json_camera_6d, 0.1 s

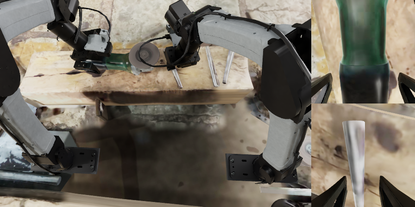R 71 -135 686, -18 26 95, 94 -23 24, 50. L -196 -160 679, 41 33 85, -19 94 -28, 98. Camera 787, -2 -28 -96
{"right": {"position": [0.071, -0.135, 0.686], "rotation": [-0.283, -0.938, 0.199, 0.941, -0.232, 0.244], "gripper": 0.050}, "left": {"position": [-0.196, -0.160, 0.679], "rotation": [0.893, 0.047, -0.447, -0.189, 0.942, -0.278], "gripper": 0.098}}

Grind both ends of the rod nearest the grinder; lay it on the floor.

{"right": {"position": [0.072, -0.132, 0.690], "rotation": [-0.283, -0.936, 0.207, 0.943, -0.232, 0.238], "gripper": 0.023}, "left": {"position": [-0.196, -0.160, 0.679], "rotation": [0.893, 0.046, -0.447, -0.189, 0.941, -0.280], "gripper": 0.058}}
